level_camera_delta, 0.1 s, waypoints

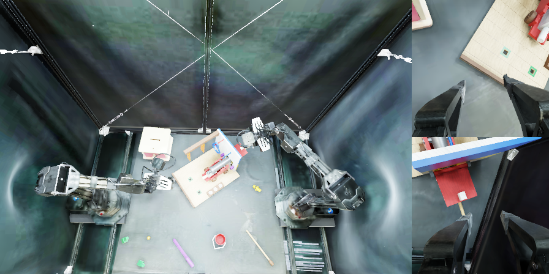R 227 1004 491, -41 88 24, -32 -38 87, 37. L -159 1145 326, 41 81 42, 90 -28 -34, 47. Camera 1248, 2 90 44, 100 -2 0

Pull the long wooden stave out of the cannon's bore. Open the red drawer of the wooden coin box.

R516536508498493497497 L476511524508491508499
